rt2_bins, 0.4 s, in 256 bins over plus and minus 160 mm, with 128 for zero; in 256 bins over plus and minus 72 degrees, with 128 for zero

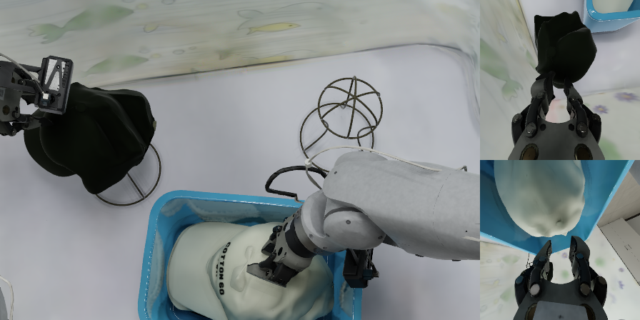R 315 -14 222, -14 45 -88, -89 34 31, 35. L 561 271 311, -1 -46 -89, -96 26 -13, 16. Camera 193 41 1269, 26 -4 -96, -14 -99 0

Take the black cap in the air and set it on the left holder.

0 128 128 128 128 128 128 178 128 120 84 115 131 132 255
